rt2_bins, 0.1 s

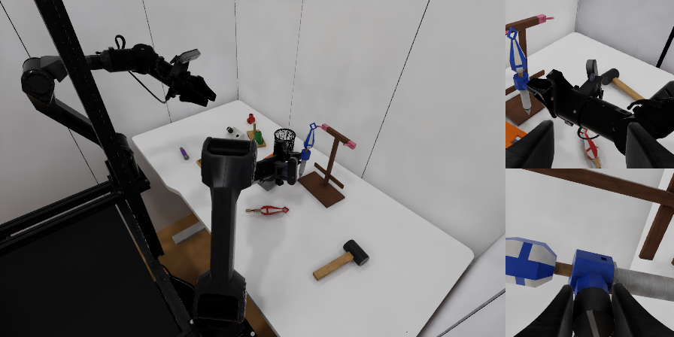R 438 -71 146, 99 -4 -16, -17 -25 -95, 22. L 236 105 347, 43 -83 -35, -85 -50 14, 40. Camera -83 -512 696, 46 59 -67, 79 -61 0

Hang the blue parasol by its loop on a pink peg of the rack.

0 130 128 128 128 128 128 255 128 128 128 128 128 128 152
